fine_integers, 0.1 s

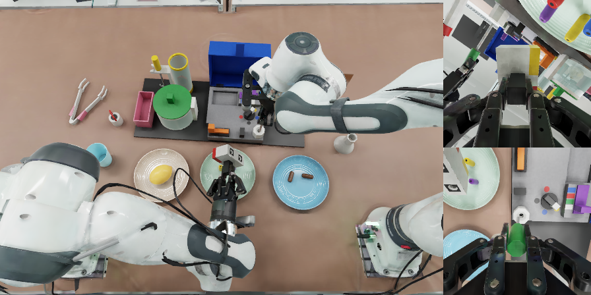R 329 -95 197, -1 12 -99, 100 -5 -2, 22. L 170 16 141, 98 -11 -16, 0 81 -59, 22. Camera -81 26 1034, 34 1 -94, 0 -100 -1
32916,-9539,19676,-22092,-20949,-1158,2193,17039,1588,14058,-4567,17008,-5462,2212

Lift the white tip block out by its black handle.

33801,-9744,20205,-22473,-20925,-1212,0,16539,7161,14926,-3357,17589,-4152,23
